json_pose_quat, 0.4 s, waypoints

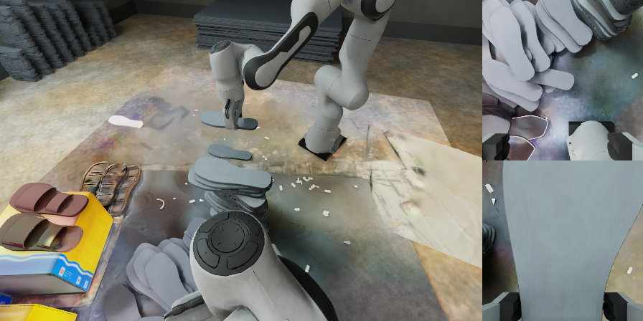R 368 -212 288, -18 -3 -98, 9 -100 1, 62. L 201 386 343, -1 3 -100, -79 -61 -1, 78. Camera 169 457 832, 18 -64 -74, -96 -27 0
{"right": {"position": [0.368, -0.212, 0.288], "rotation": [0.009, 0.995, 0.047, -0.089], "gripper": 0.062}, "left": {"position": [0.201, 0.386, 0.343], "rotation": [0.010, -0.897, 0.442, 0.010], "gripper": 0.078}}

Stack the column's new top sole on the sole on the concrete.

{"right": {"position": [0.396, -0.277, 0.156], "rotation": [0.008, 0.995, 0.044, -0.086], "gripper": 0.045}, "left": {"position": [0.201, 0.386, 0.342]}}
